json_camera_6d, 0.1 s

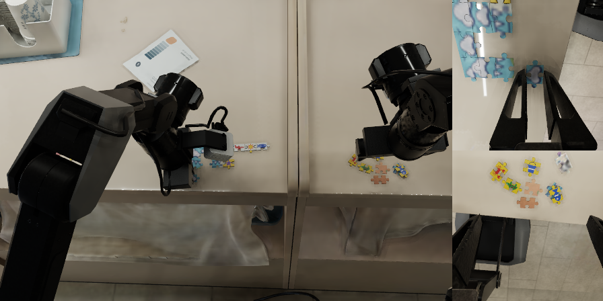R 261 5 840, 7 25 96, 100 -9 -5, 91. L -64 45 935, 23 43 88, 3 90 -44, 13. Camera 862, -8 -44 -89
{"right": {"position": [0.261, 0.005, 0.840], "rotation": [-0.071, -0.963, 0.259, 0.995, -0.086, -0.049], "gripper": 0.091}, "left": {"position": [-0.064, 0.045, 0.935], "rotation": [0.974, -0.128, -0.188, 0.032, 0.895, -0.444], "gripper": 0.013}}

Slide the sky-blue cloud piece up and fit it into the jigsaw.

{"right": {"position": [0.261, 0.005, 0.840], "rotation": [-0.071, -0.964, 0.258, 0.995, -0.087, -0.049], "gripper": 0.091}, "left": {"position": [-0.056, 0.046, 0.935], "rotation": [0.974, -0.131, -0.187, 0.034, 0.892, -0.450], "gripper": 0.009}}
